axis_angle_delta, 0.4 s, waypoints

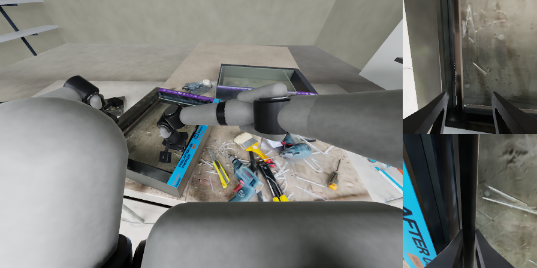R 462 136 79, 7 -36 -93, 34 89 -32, 11. L 519 458 155, 28 11 -95, -35 -91 -21, 44. Base. Camera 63 61 588, 70 -1 -71, -1 -100 0

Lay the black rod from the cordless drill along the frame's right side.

right position: -0.7 -0.1 -0.9; rotation: 0.63 0.77 0.06 1.2; gripper: 0.0
left position: 0.0 0.0 0.0; rotation: -0.91 0.37 -0.21 0.6; gripper: 4.5
base: 0.0 0.0 0.0
